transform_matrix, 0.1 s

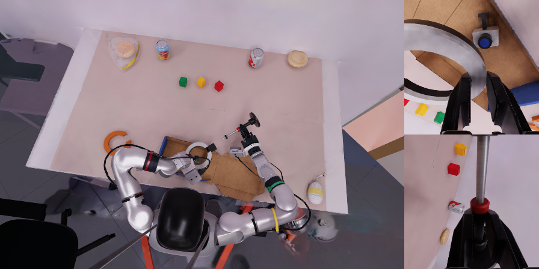R 401 -177 145, 89 43 -16, 3 30 95, 13. L 250 29 84, 25 -8 -96, -58 79 -21, 17. Camera 2 -39 1057, 36 2 -93, 10 -99 2
right matrix: -0.462 0.026 0.887 0.401 0.850 0.299 0.434 -0.177 -0.254 0.954 -0.160 0.145; gripper: 0.013
left matrix: -0.777 -0.577 0.250 0.250 -0.611 0.788 -0.079 0.029 -0.152 -0.214 -0.965 0.084; gripper: 0.017

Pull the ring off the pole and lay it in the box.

right matrix: -0.479 0.027 0.878 0.401 0.843 0.295 0.450 -0.175 -0.247 0.955 -0.164 0.144; gripper: 0.000
left matrix: -0.774 -0.572 0.273 0.252 -0.612 0.785 -0.093 0.030 -0.161 -0.239 -0.958 0.086; gripper: 0.000
